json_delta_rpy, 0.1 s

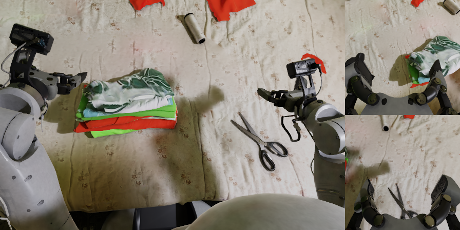R 433 -258 205, 76 15 -63, 22 -98 3, 121. L 451 349 254, 78 -21 -58, -27 -96 -2, 121. Camera 148 198 854, 28 -19 -94, -6 -98 18

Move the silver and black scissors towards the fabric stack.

{"right": {"position": {"x": -11.8, "y": -4.6, "z": -9.3}, "rotation": {"roll": -0.4, "pitch": 1.0, "yaw": 1.4}}}
